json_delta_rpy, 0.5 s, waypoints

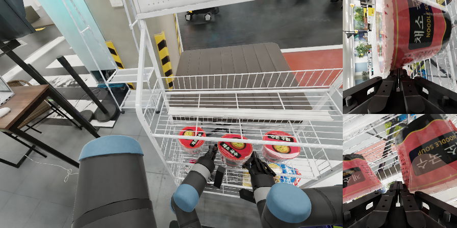R 476 -149 768, 96 2 -30, 10 91 40, 2. L 506 4 756, 86 -35 -37, -36 10 -93, 1. Camera 183 32 1400, 60 26 -75, 18 -97 -19

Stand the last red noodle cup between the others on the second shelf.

{"right": {"position": {"x": 38.9, "y": -1.4, "z": -3.7}, "rotation": {"roll": 0.0, "pitch": 0.0, "yaw": 1.5}}, "left": {"position": {"x": 35.2, "y": -4.8, "z": -5.2}, "rotation": {"roll": 0.0, "pitch": 0.0, "yaw": 0.7}}}
